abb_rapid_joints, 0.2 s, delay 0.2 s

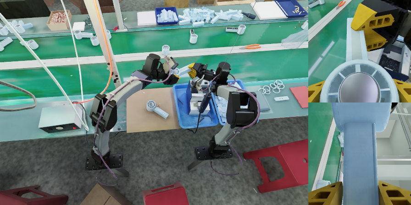R joints -7 98 52 41 -66 -94, 427 -213 238, 52 85 -4, 2 3 100, 31. L joints -40 117 101 -12 29 11, 397 -125 246, 28 -87 -41, -94 -33 5, 59. Camera -171 28 962, 48 -3 -88, -8 -100 -2
T_ROB_R: MoveAbsJ [-7.3,97.9,51.6,41.0,-65.8,-94.5], vmax, fine, tool0;
T_ROB_R: g_MoveTo 31.1;
T_ROB_L: MoveAbsJ [-39.9,116.9,100.8,-12.1,29.1,11.5], vmax, fine, tool0;
T_ROB_L: g_MoveTo 58.7;

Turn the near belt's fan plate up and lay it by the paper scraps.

T_ROB_R: MoveAbsJ [-7.2,97.5,51.8,39.5,-65.2,-94.5], vmax, fine, tool0;
T_ROB_R: g_MoveTo 61.8;
T_ROB_L: MoveAbsJ [-40.0,117.1,100.8,-12.5,29.1,11.4], vmax, fine, tool0;
T_ROB_L: g_MoveTo 48.2;
